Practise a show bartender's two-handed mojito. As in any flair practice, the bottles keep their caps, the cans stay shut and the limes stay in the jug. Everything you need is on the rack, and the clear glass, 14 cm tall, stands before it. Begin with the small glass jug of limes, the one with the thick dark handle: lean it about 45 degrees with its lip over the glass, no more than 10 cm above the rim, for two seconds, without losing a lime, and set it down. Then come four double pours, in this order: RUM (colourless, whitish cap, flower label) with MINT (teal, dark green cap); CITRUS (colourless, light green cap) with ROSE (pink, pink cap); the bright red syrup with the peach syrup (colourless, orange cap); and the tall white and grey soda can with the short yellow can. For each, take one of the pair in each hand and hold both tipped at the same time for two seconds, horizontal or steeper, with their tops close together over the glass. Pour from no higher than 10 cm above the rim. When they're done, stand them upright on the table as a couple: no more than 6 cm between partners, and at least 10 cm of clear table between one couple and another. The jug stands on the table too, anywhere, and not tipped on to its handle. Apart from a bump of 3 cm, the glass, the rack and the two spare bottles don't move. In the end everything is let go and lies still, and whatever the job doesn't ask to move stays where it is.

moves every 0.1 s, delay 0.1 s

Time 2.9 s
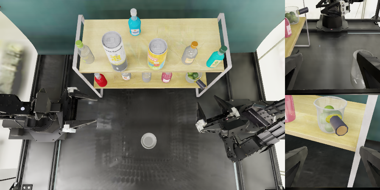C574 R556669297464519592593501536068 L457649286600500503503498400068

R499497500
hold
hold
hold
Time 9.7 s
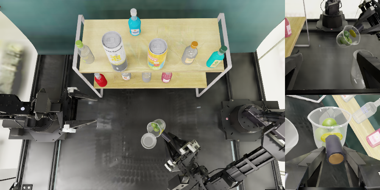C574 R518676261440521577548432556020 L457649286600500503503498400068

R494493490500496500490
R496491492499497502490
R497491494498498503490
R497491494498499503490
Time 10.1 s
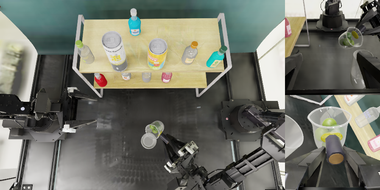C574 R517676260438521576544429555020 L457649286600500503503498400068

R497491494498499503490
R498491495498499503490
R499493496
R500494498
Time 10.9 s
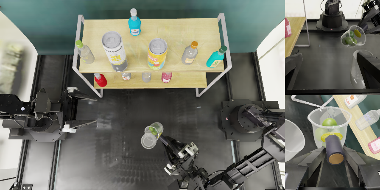C574 R516674258437521575545431557020 L457649286600500503503498400068

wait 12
R507501499498501503490
R515502500497502505490
R523508497495502508490
R528514495494502509490
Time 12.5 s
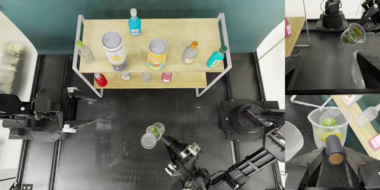C574 R518674258437520575550437559020 L457649286600500503503498400068

R530521493492503511490
R530526492491503512490
R527534490491503512490
R524539489491503512490
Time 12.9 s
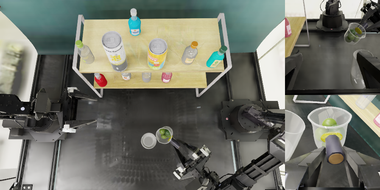C574 R527679255436519574562456565020 L457649286600500503503498400068

R520542489492503512490
R517543490492503512490
R513541491492503511490
R510539491491502511490
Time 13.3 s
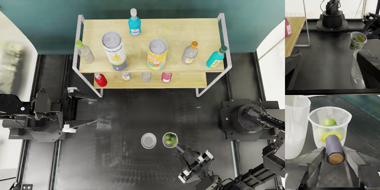C574 R533691250435518574571479567020 L457649286600500503503498400068

R506536492491502509490
R505533493492502508490
R504530495494502506490
R503527497496501505490
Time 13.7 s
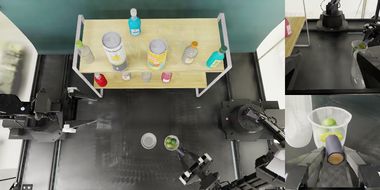C574 R535701247434519573574499567020 L457649286600500503503498400068

R503519499
R503517501
R503516502
R503515503
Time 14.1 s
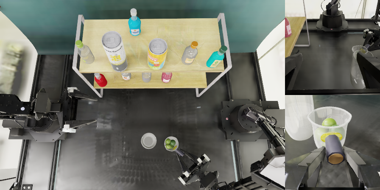C574 R535706246434518572574506567020 L457649286600500503503498400068

R503514502502501498490
R503513502
R503513503
R504514503502500497490
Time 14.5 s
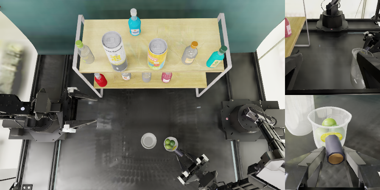C574 R534709246434518573574506567020 L457649286600500503503498400068

R504514503502500497490
R504511504502500497490
R504508504502501498490
R504506503
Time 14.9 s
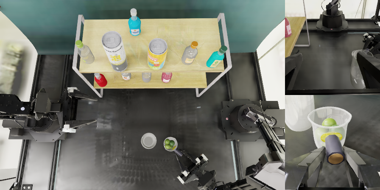C574 R534712246433519572574506567020 L457649286600500503503498400068

R504506503502501498490
R504505504502501498490
R504505504502500498490
R503503503
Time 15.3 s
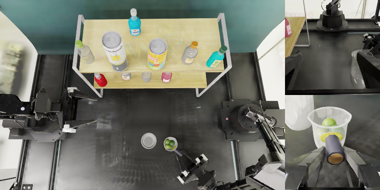C574 R535712246434519573574505567020 L457649286600500503503498400068

R503502503
R502502502
R502502503
R501501502
R501501502
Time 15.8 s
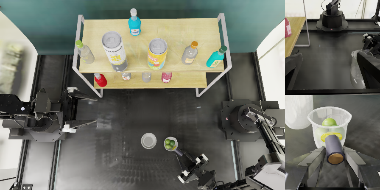C574 R535713246434518572574504567020 L457649286600500503503498400068

hold
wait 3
R500501500500501500540
R500501500501500499540
R500499500500500500532
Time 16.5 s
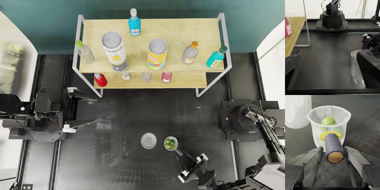C574 R536713246434519573575504567037 L457649286600500503503498400068

R499499499500500500513
R499498499
hold
hold
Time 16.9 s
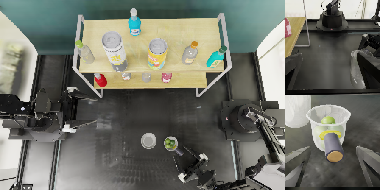C574 R536714246434519573575503567059 L457649286600500503503498400068

R499498499
R501495498 L501501502500498500500
R503491496 L502502503500496500500
R505481492 L504503505499494500500
R508472488 L506505505497493500500
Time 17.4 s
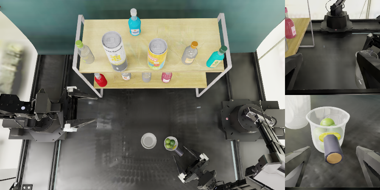C574 R536712246435518573575502566059 L457648288600499506506501400068

R509464493 L507506508497490501500
R510460500 L507506510497488501500
R510460510498501500500 L507506509497488501500
R509460514 L508502509498488500500
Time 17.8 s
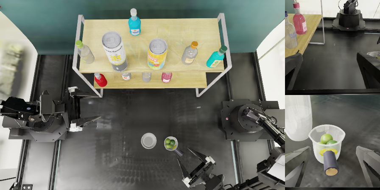C574 R539700245434519573575503566059 L458651291598501518518500402068

R508468514498501500500 L507500507499490499500
R507470517498502500500 L506500506500491499500
R507469519 L507500506500490500500
R507468521498501499500 L507500506500490500500
